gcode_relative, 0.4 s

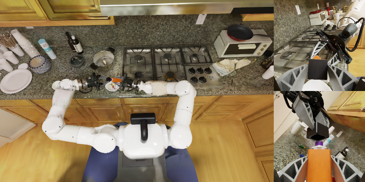R 487 214 142, 25 97 4, 71 -21 67, 34. L 462 261 177, 37 -88 -30, -93 -32 -19, 30. Camera -160 18 1092, 49 1 -87, 0 -100 -2

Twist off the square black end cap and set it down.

T1 G91 G1 X0.0 Y0.0 Z0.0 A0.0 B0.0 C0.0 S20.5
T2 G91 G1 X-1.5 Y0.0 Z-0.3 A-0.1 B0.1 C-0.2 S15.9
